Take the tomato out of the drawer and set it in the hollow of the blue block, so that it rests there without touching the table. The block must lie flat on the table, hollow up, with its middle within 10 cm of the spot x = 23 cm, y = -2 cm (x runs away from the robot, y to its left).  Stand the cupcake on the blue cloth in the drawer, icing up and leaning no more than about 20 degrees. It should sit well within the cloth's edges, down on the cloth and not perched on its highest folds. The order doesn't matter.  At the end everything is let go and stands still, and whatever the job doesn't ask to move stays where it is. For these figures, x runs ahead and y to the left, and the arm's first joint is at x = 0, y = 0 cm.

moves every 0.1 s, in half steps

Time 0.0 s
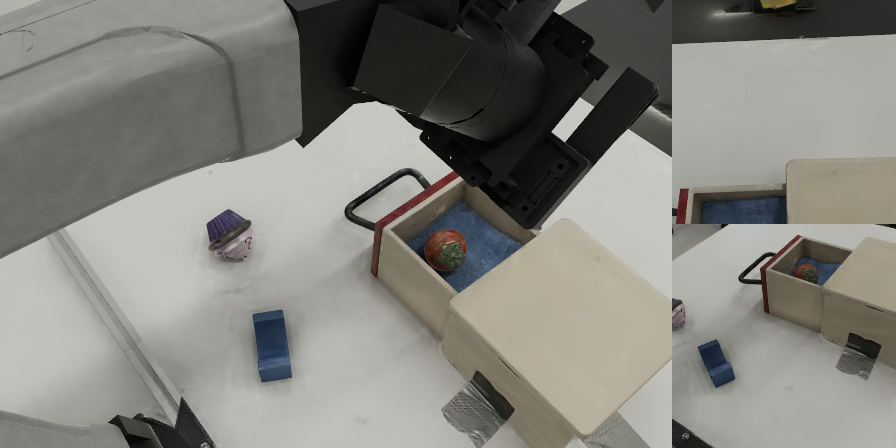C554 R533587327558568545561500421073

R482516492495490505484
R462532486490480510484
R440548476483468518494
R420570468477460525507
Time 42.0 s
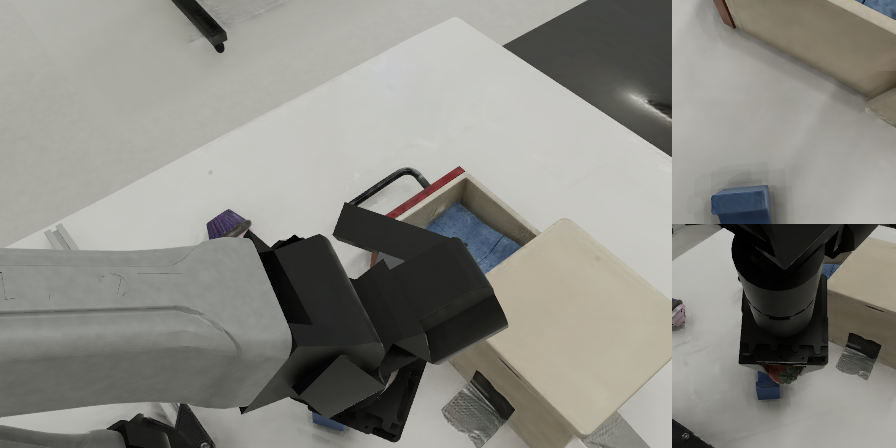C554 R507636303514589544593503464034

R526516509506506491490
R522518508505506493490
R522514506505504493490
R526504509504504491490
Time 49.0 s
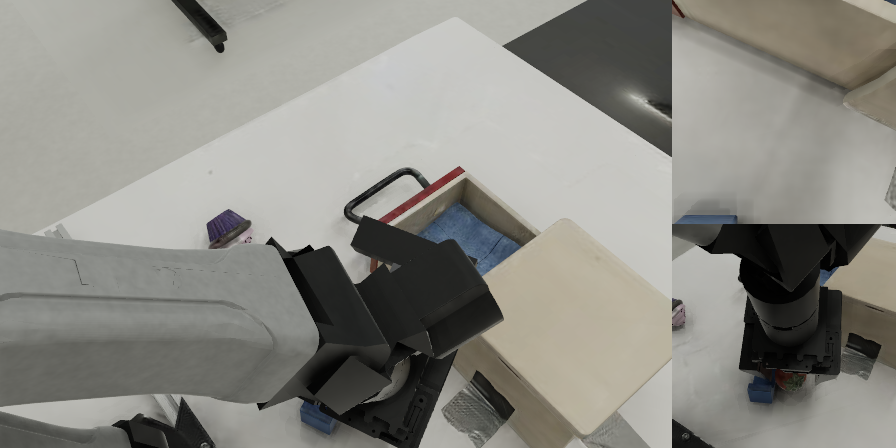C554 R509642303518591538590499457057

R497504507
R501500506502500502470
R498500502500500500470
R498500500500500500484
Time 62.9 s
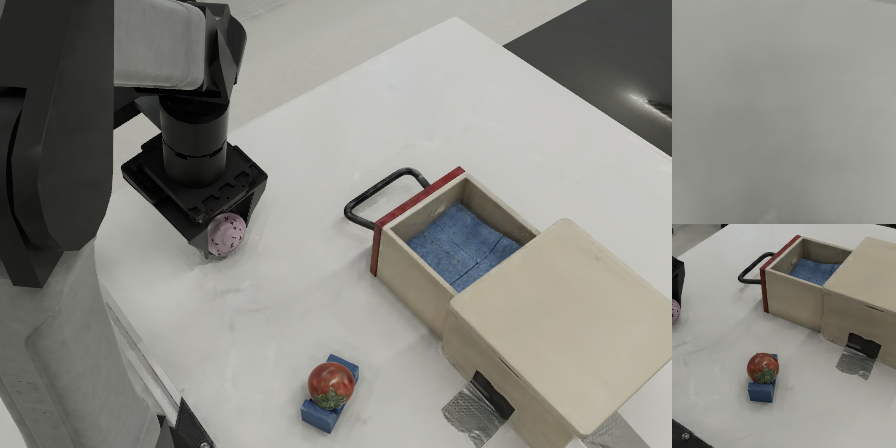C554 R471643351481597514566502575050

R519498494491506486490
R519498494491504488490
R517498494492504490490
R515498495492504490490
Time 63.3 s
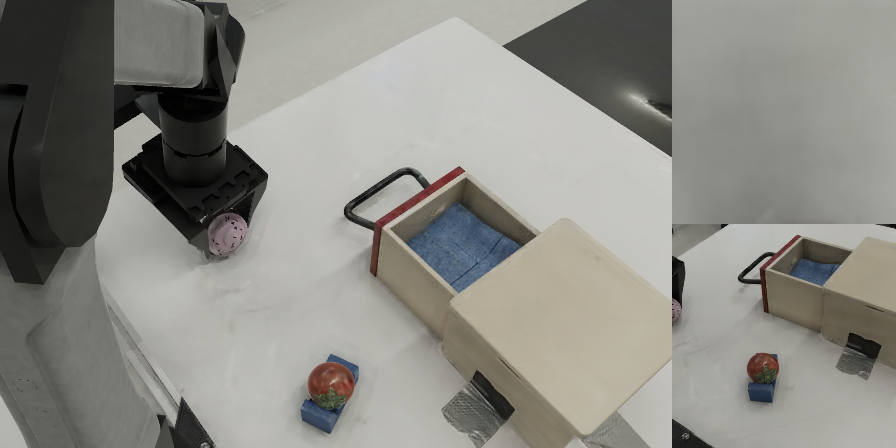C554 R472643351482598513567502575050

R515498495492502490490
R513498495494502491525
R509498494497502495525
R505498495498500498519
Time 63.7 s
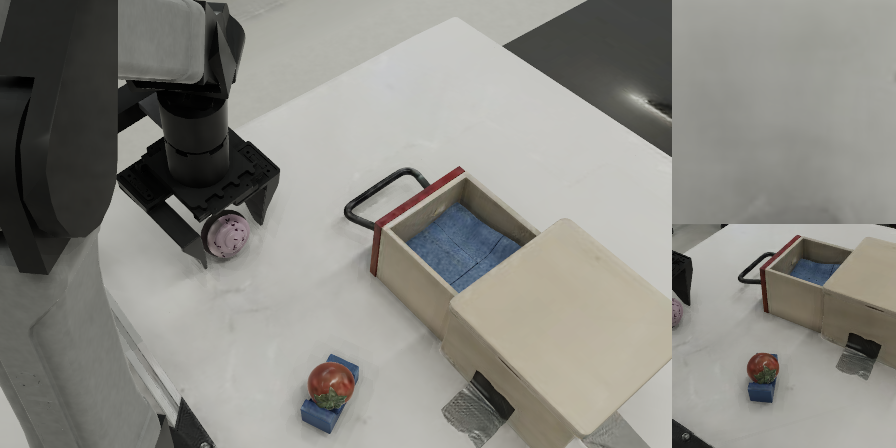C554 R474643350487599510567502574075

hold
R498496502
R499496504
R499496506
R499496506
R499496506
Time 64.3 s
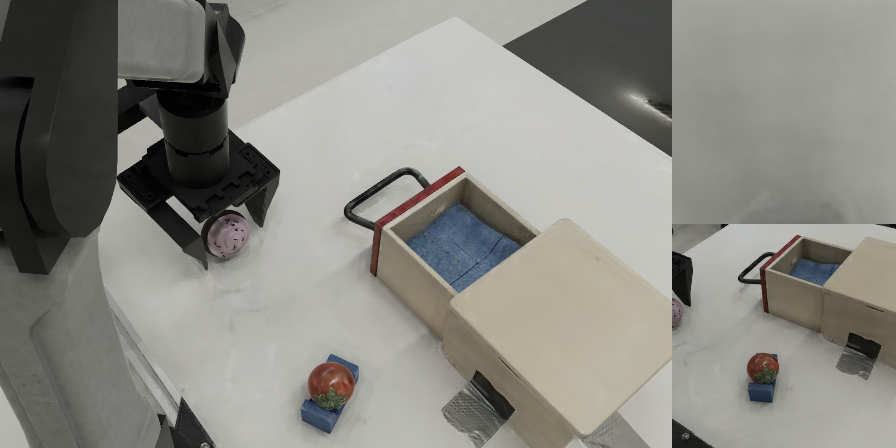C554 R474643349487599509567502574074

R497498505
R497498505
R498498502
R498498502
hold
R497500503
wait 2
R498468502510500508500
R497438503515500515500
R505408495523500524500
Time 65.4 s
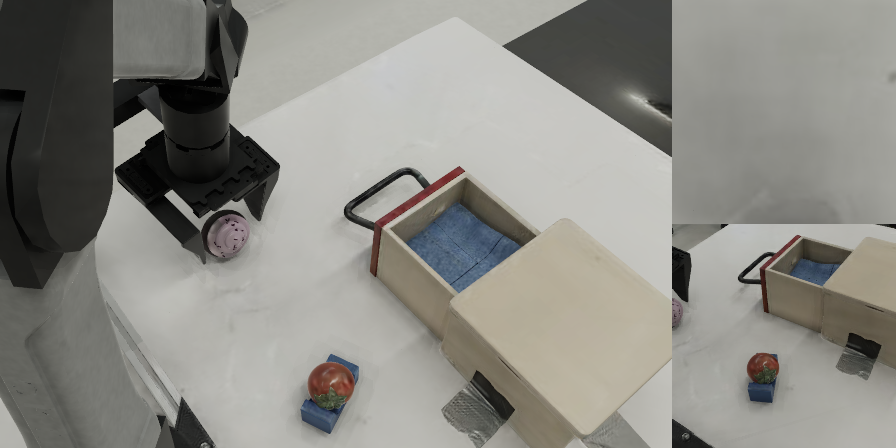C554 R474639350483598514567501574074

R515394485526500527500
R528420468524500528500
R529452453515496523500
R523482446508494521500
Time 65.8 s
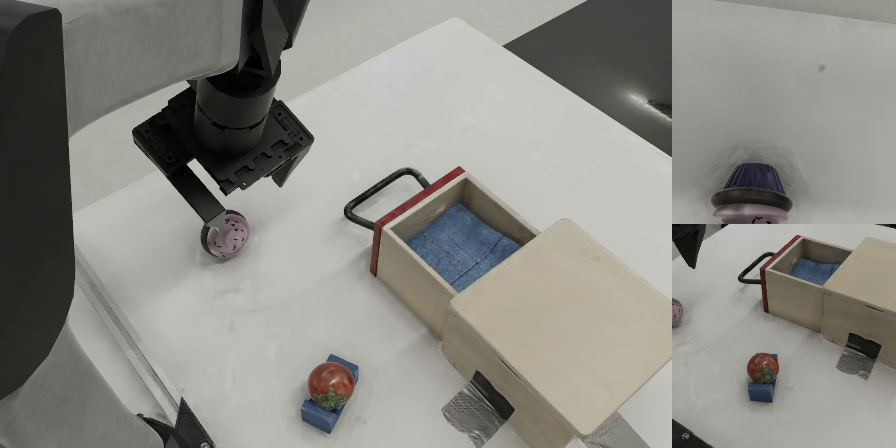C554 R481625349474592530570496571074

R511500445502492518500
R503508446499492516500
R501508455501492512500
R500506461500494510500
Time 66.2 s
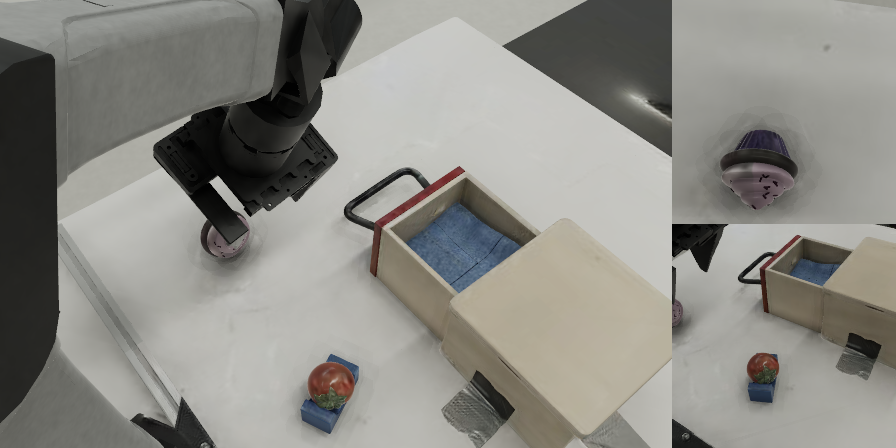C554 R484625344468589532569498573074

R498506464500494510500
R499506465500496508500
R499508465498496509500
R499508465498498509500
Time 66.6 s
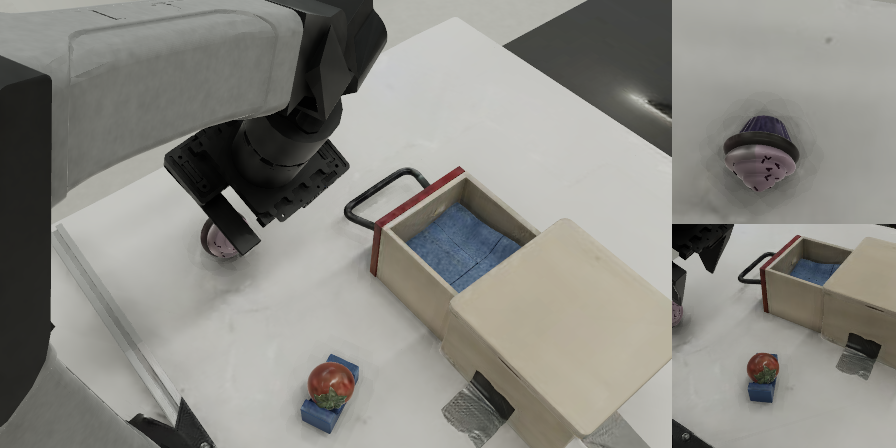C554 R487625342466588534568498574074

R497508468498498509500
R492508471497498507500
R489508476497498505500
R485508479495498505500
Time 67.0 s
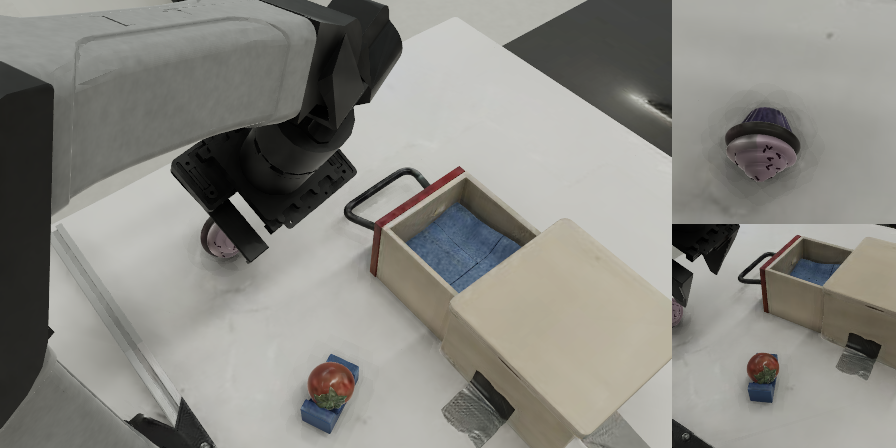C554 R488625341464587534567498574074

R487506478495500505500
R487508478495500505500
R488508480495500505500
R490506482
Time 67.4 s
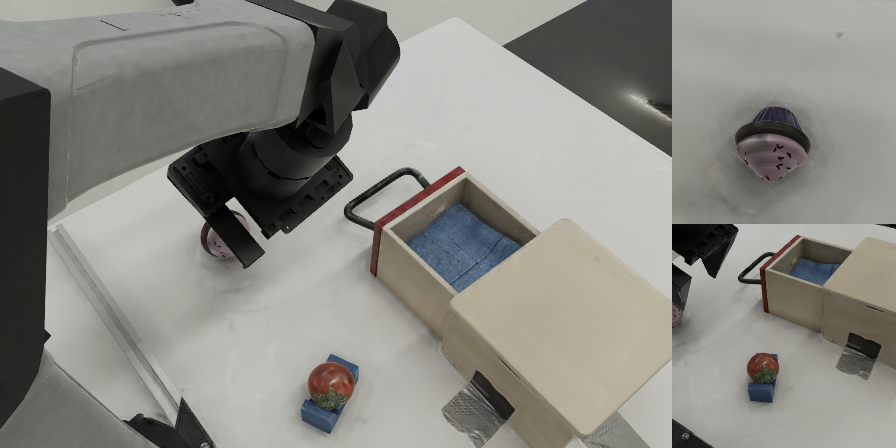C554 R486625339463587533567500574074

R494504489
R497500495
hold
hold
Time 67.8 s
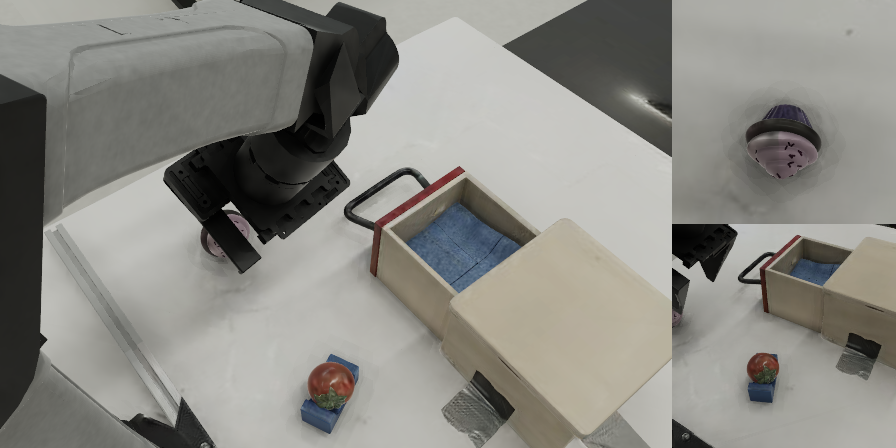C554 R486625338462587532567501574074

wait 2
R491512508508506507500
R481522514515510515500
R471530529525514523500
R473528547536518525500
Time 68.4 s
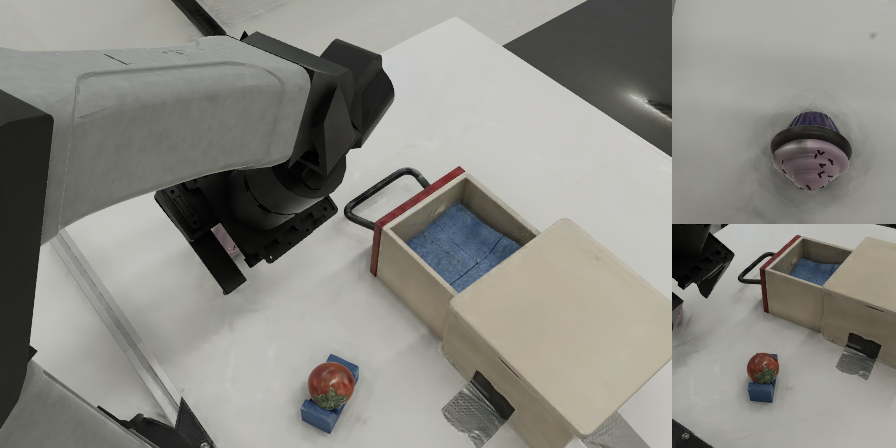C554 R481630336455582536569507572074

R473526565544518525500
R475526575548516525500
R489510572540512516500
R495506573537508513500
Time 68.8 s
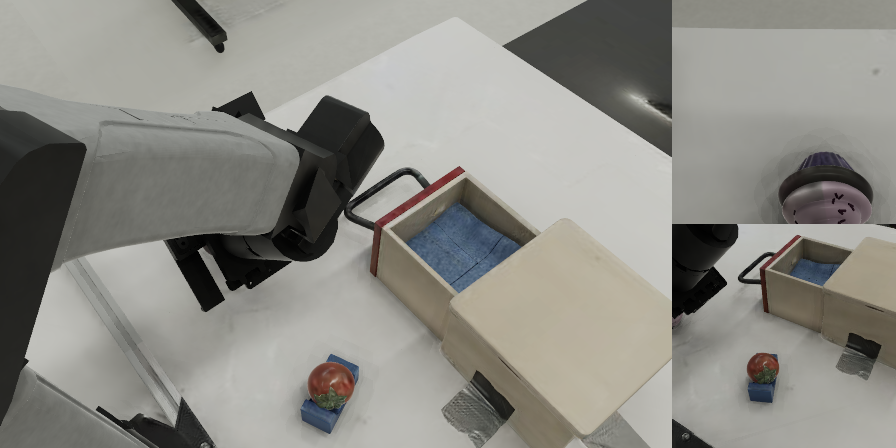C554 R475636340448570550574506568074

R497506572533506509500
R491516563529504510500
R490520551521504510500
R492516547518502508500
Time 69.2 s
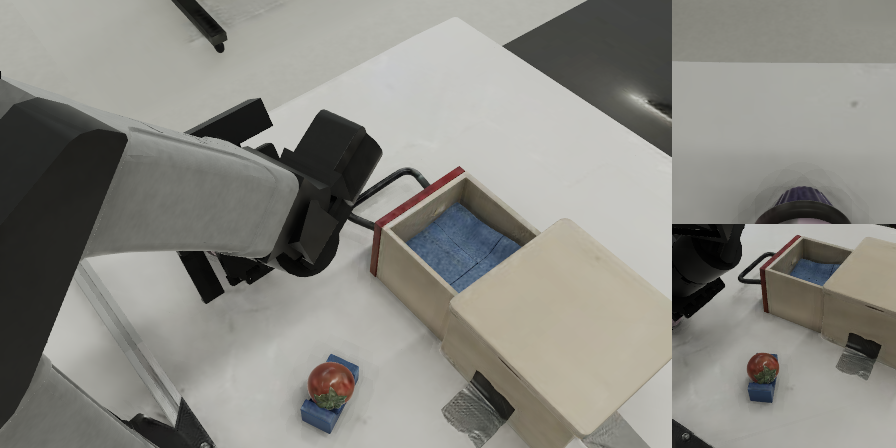C554 R473639345446561558575503566074

R493510544518500506500
R494510540518500506500
R493512534516500507500
R494508528511500504500
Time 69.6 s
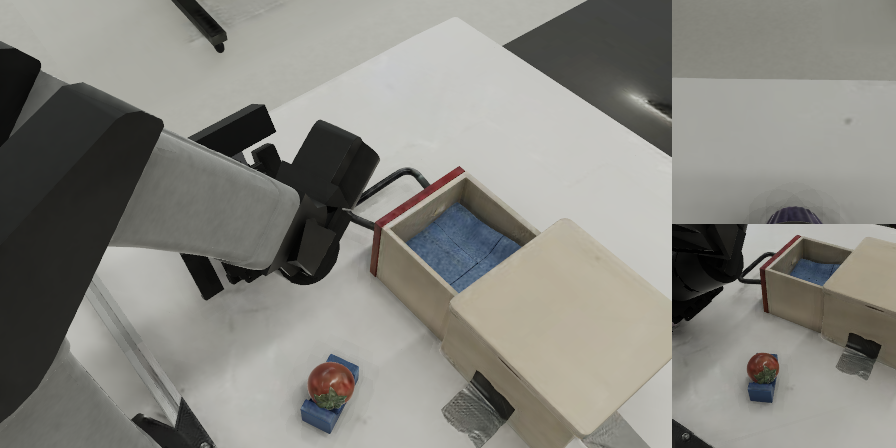C554 R472640348445556562576502565074

R494508528511500504500
R492508530511500504500
R491510526509500504500
R494510522505500503500
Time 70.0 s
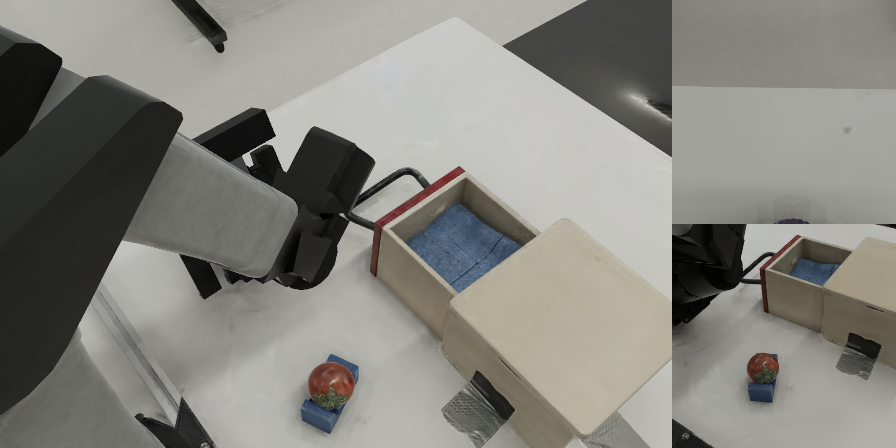C554 R471641350444553564576501565074

R498504519
R500502518
R497504515
R497504515
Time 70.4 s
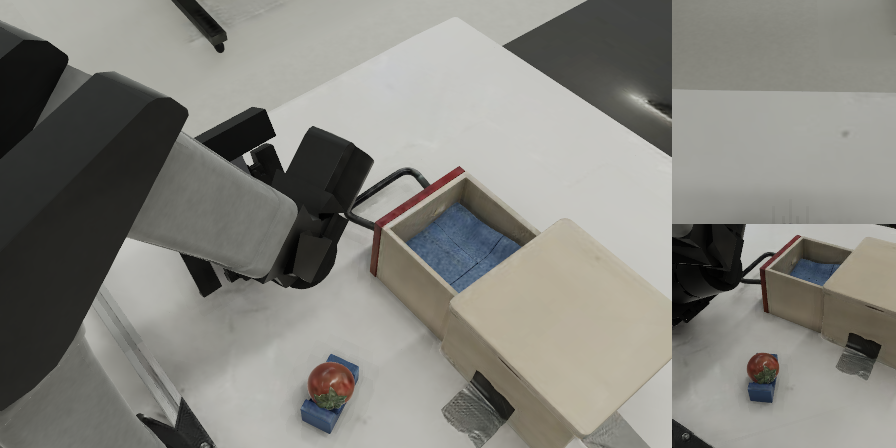C554 R471642350444552565576501565074

R499502513
R502500510
R504498507
R503498505502500500466
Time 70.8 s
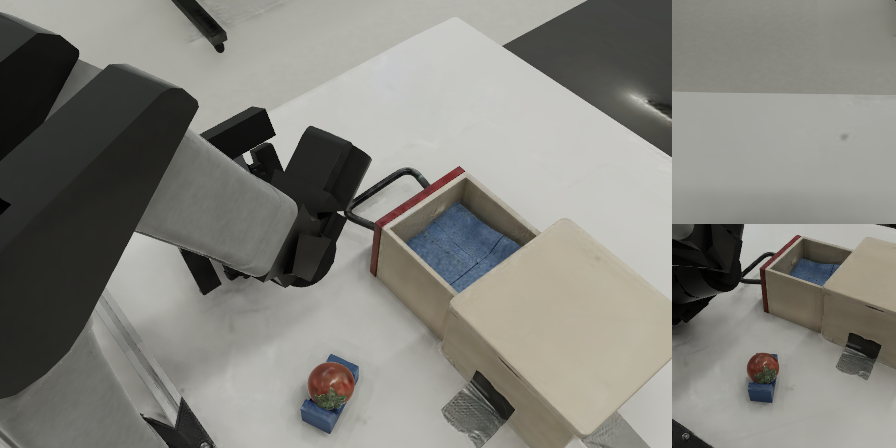C554 R471642351444551565576501565067

R501498504502500500466
R501498504502500500480
R500498502502500500491
R500498500500498500491
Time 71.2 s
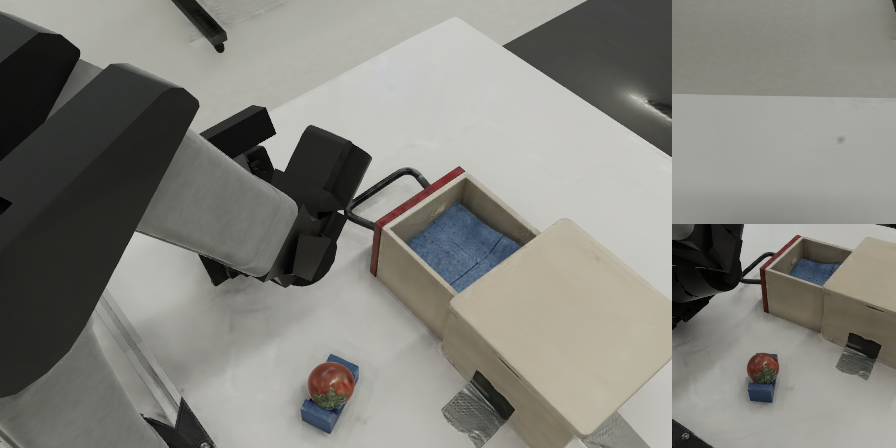C554 R471642352444551565576500565050

R500500500500498500491
hold
hold
hold
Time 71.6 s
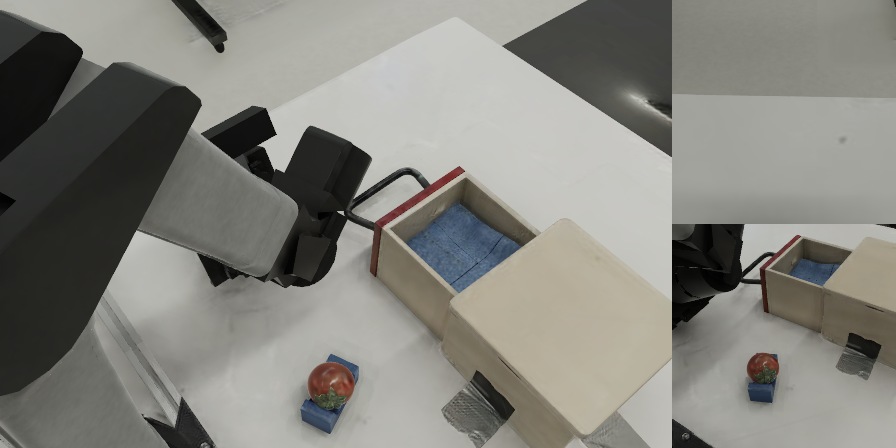C554 R471642352444551565576500565050

hold
R502470500495500497490
R503444497491500494490
R534418489480502484490
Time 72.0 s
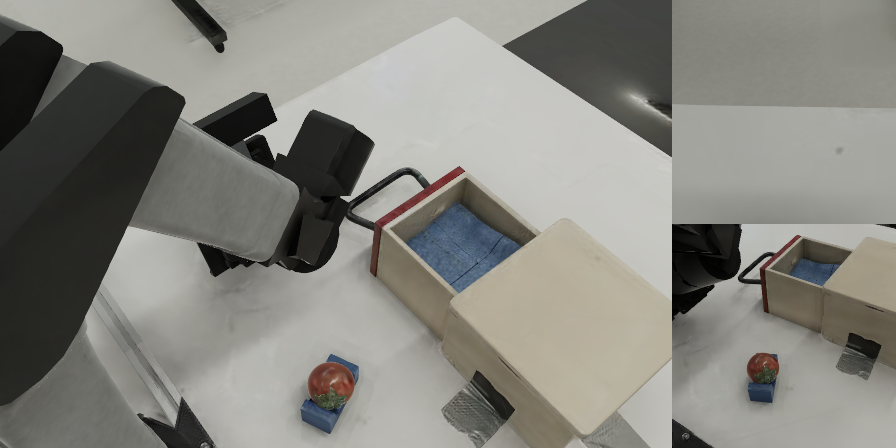C554 R472637353443551564575501566050

R567408478472502473490
R586432461463504471490
R587464439455506473490
R576490423450506478490
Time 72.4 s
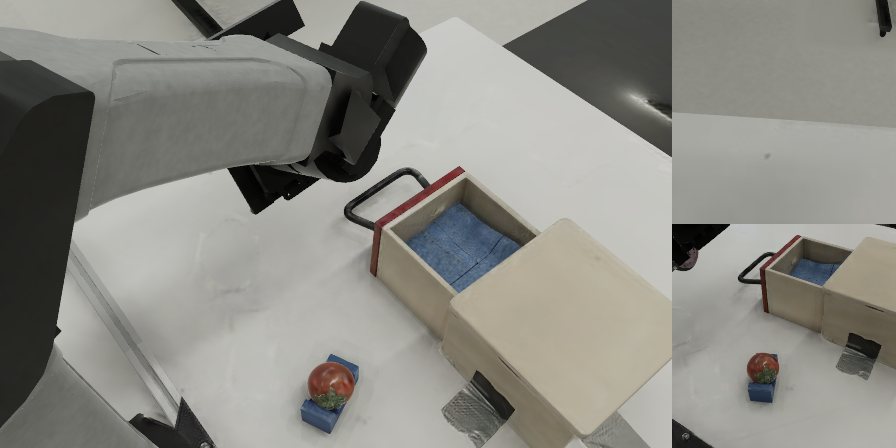C554 R485621356452562562575493565050

R546512427456502487490
R549510434458502484490
R559500439457502482490
R579484447459502478490
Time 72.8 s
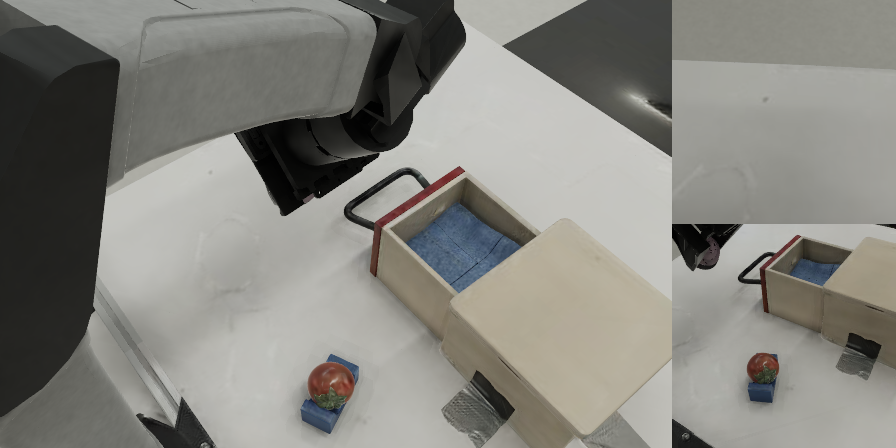C554 R493619351457574551575498566050

R562488456469502480490
R561488450467502480490
R559490442461502482490
R581480446461504478490
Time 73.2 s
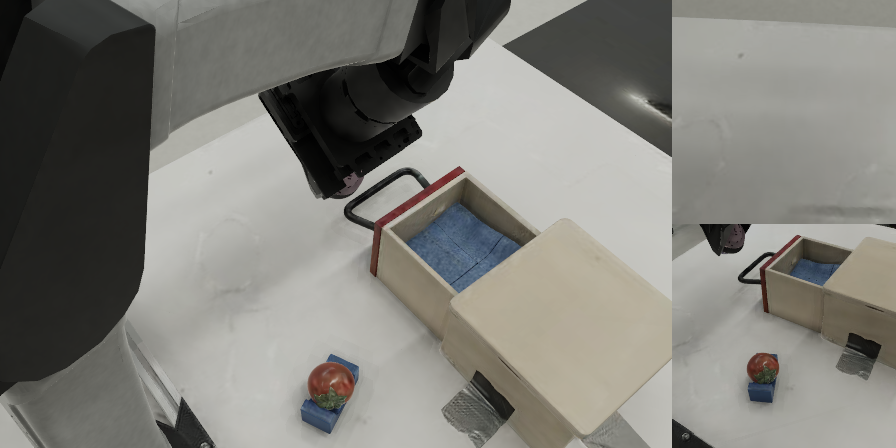C554 R504614349464583543575498566050

R563486452468504482490
R563486448468502482490
R562484444464502483490
R579476447461502480490
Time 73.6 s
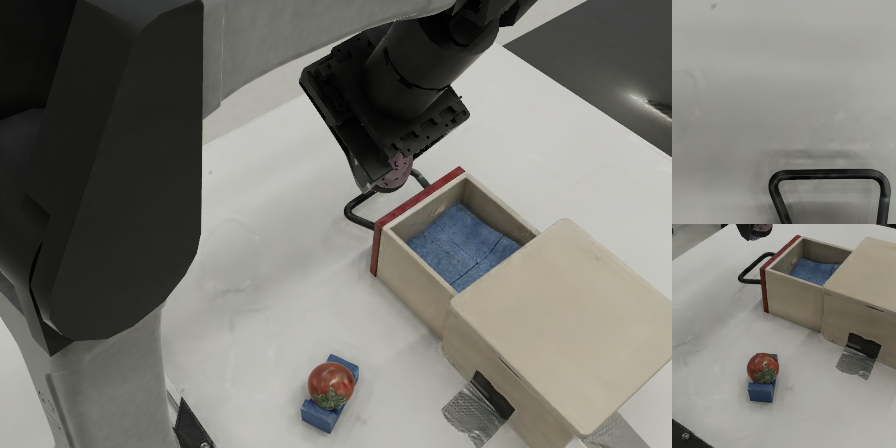C554 R514610347472590535576498565050

R561484452468502482490
R563484448465502481490
R564484444461502482490
R579478447459504480490
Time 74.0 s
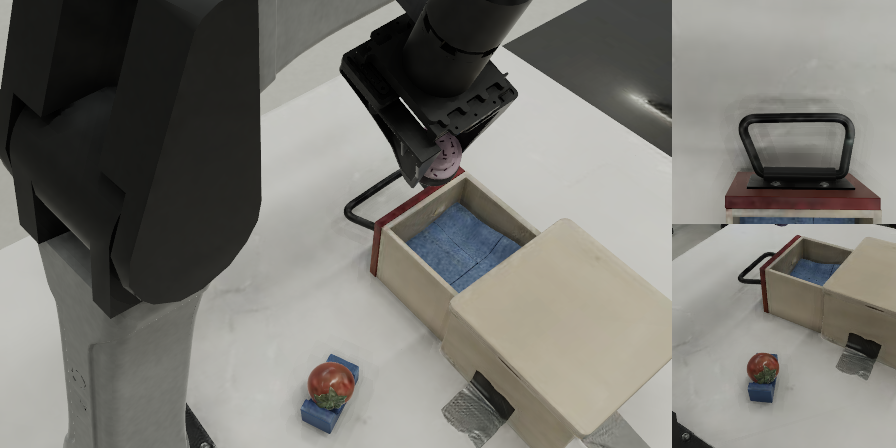C554 R524606345481595525576498565050

R571514448458504476490
R554554446456504477490
R534568450461502482490
R527586462466502483490
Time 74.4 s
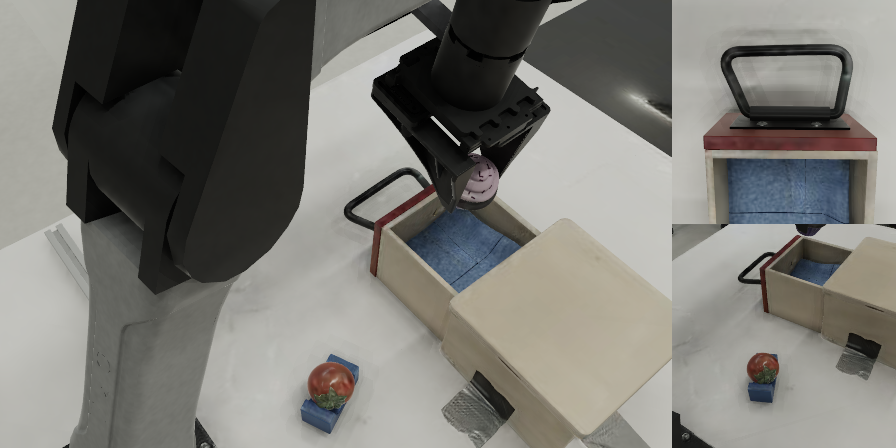C554 R531610339488599510577503564050

R524586480475502481490
R523582491481502479490
R522562495486504481490
R526552497490506482490
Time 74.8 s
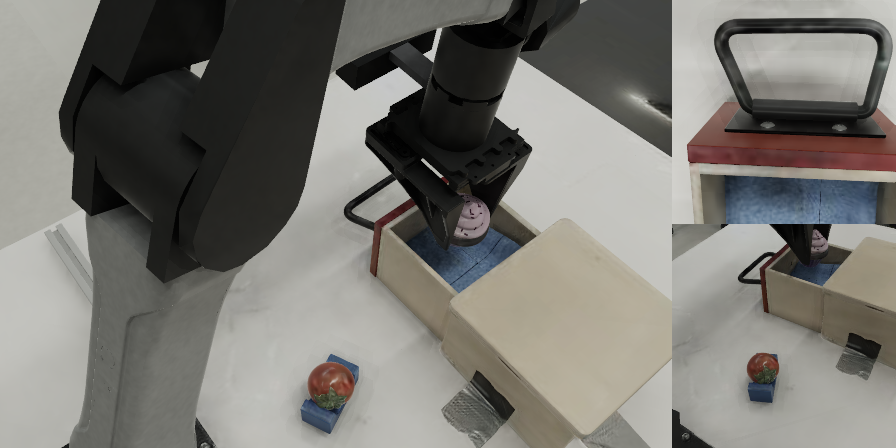C554 R531621338492600501576505565050

R523544495490506484490
R519544494491506486490
R515538493491504488490
R510536492491504488490
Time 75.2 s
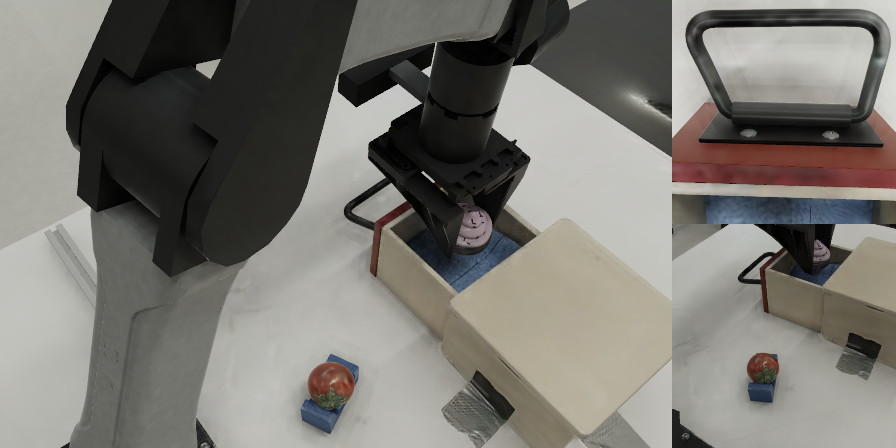C554 R532625338496600500576503565050

R510532490492504490490
R510532490490506490490
R510526490492506491490
R510528488490506492490
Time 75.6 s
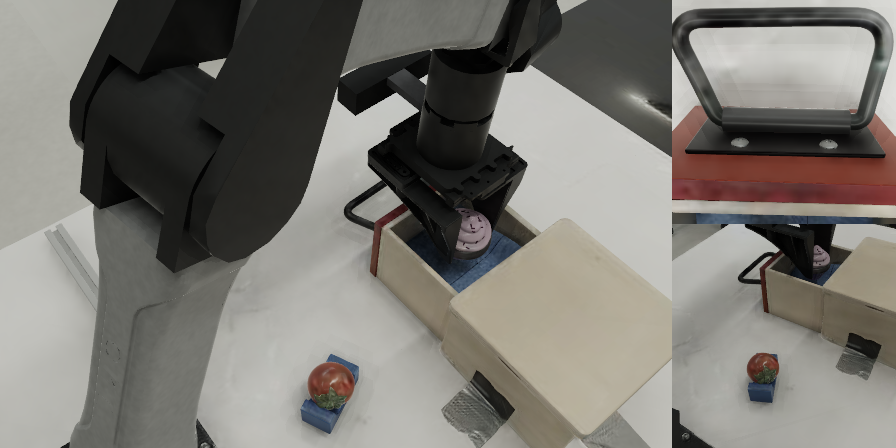C554 R533628339497600499576502565050

R507530486490504492490
R507530486490504492490
R505528487490504492490
R505520487492504491490
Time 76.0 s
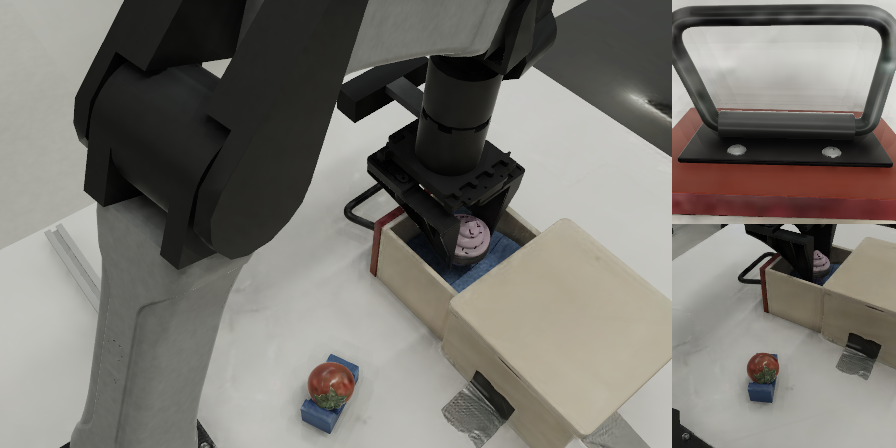C554 R533630339498600498576503565049

R508516488492504493490
R507514486492504493490
R507514486492504493490
R504514489495504495490
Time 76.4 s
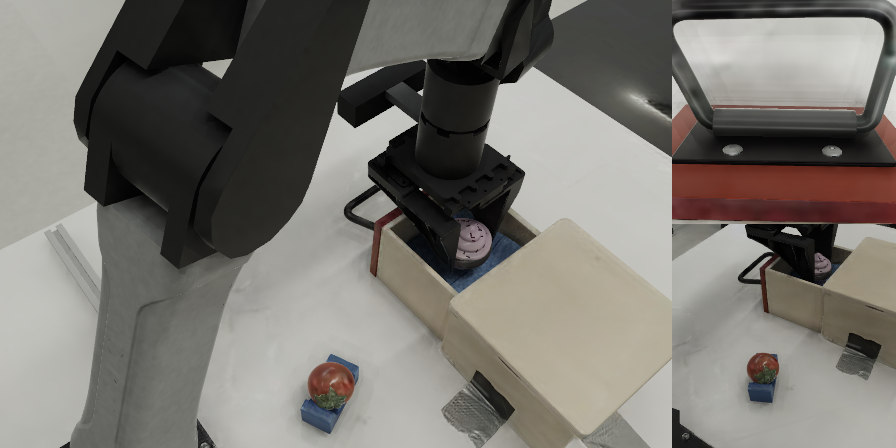C554 R533631338500600496577502564049

R502510491495504497514
R503504497498502498510
R502500500500500498507
hold
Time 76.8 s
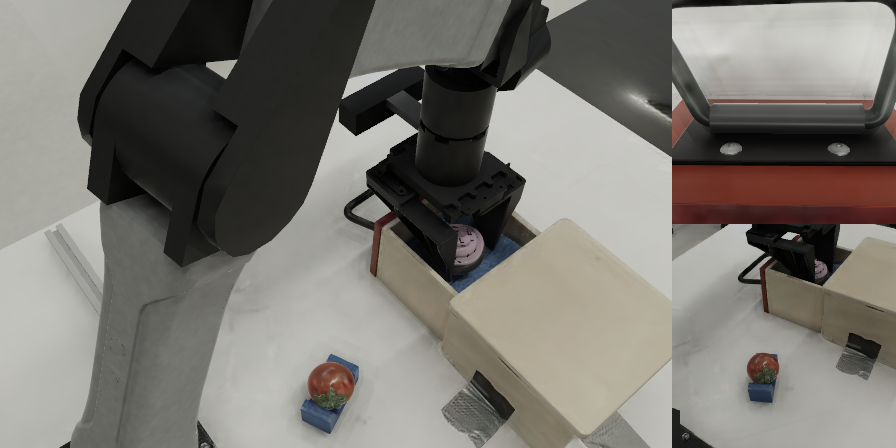C554 R534632337501600494577502563056

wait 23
R500488500
R500480502
R500466500
R500452500502500502500
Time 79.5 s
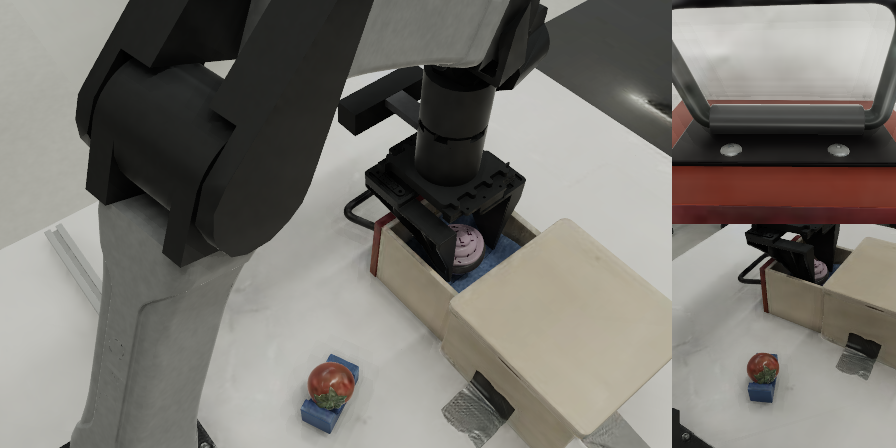C554 R534631337502600494577502563057

R502414502504502501500
R504384499507502503500
R507380484515512511516
R507390464523520522516
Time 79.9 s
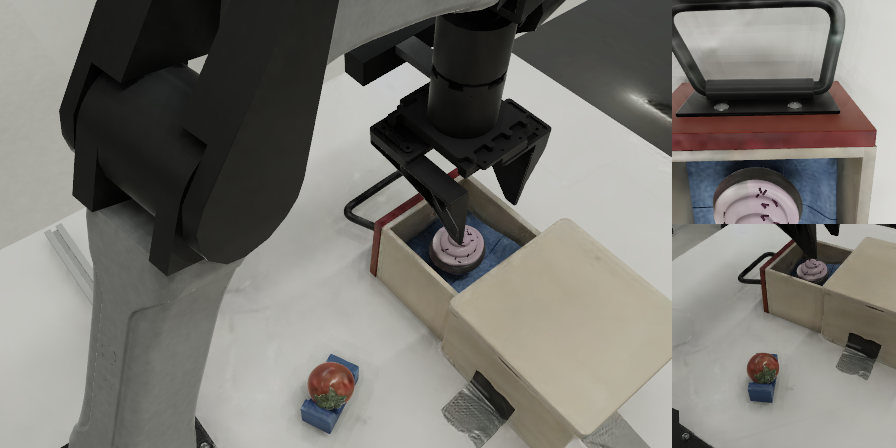C554 R536616339503600501579497562071

R505422448524524528507
R502448444523524532500
R491472467516514525500
R484482491512504518500
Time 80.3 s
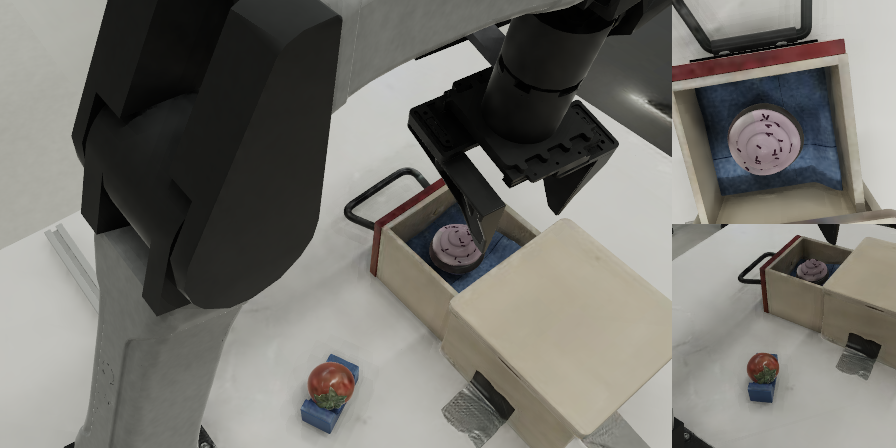C554 R539609330494599511586500550074

R482488504506498511500
R487488505506498509500
R491486504505498505500
R492486502503498505500
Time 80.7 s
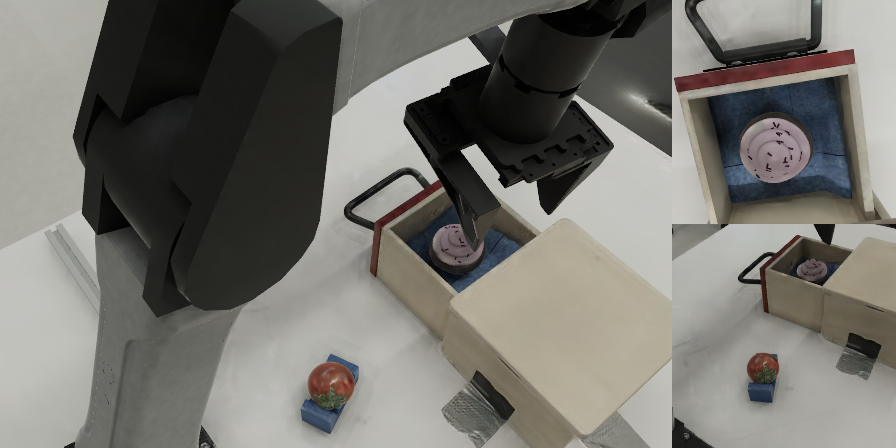C554 R538609331491599513586502551074

R496488501
R498492500
hold
R500504498
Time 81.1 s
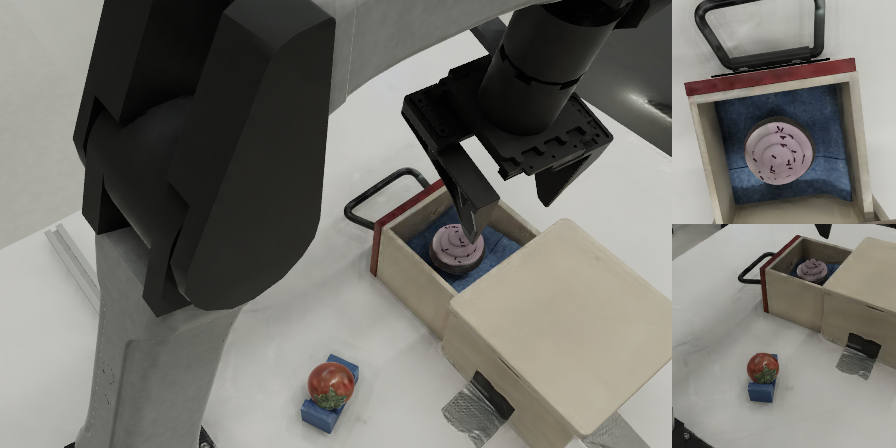C554 R537607331489598514586502551074

R502504498
R502504500
hold
hold
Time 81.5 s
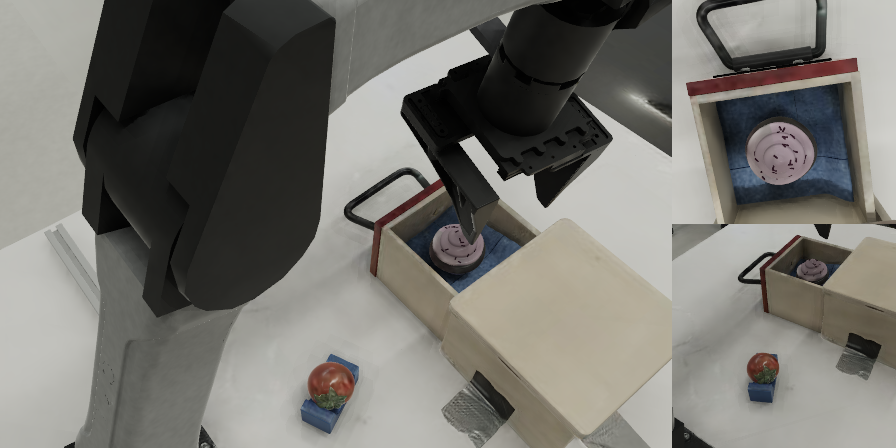C554 R537607331489598514586502552074

hold
hold
hold
hold
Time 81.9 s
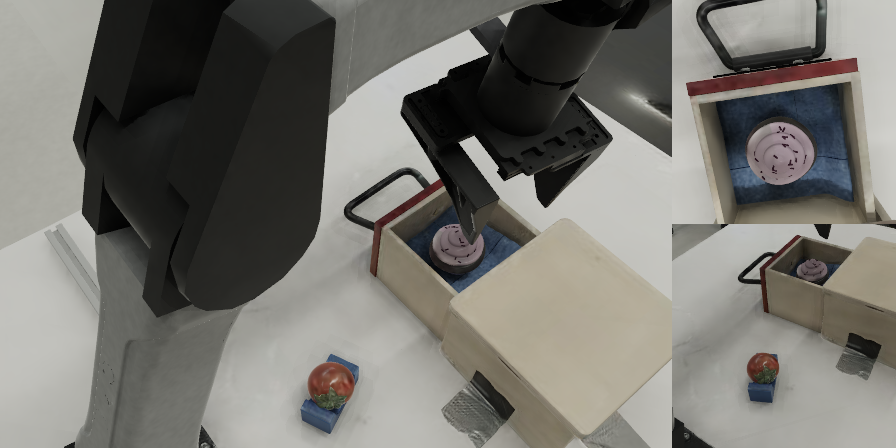C554 R537607331489598514586502552074

hold
hold
hold
hold
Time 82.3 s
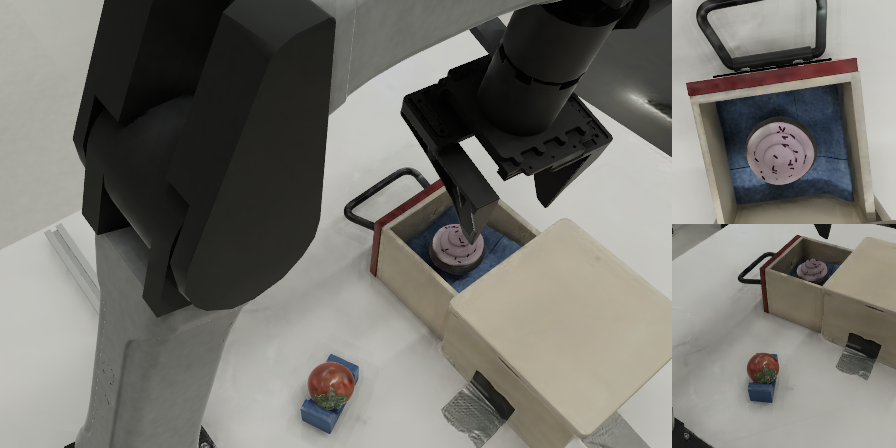C554 R537607331489598514586502552074

hold
hold
hold
hold
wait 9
done
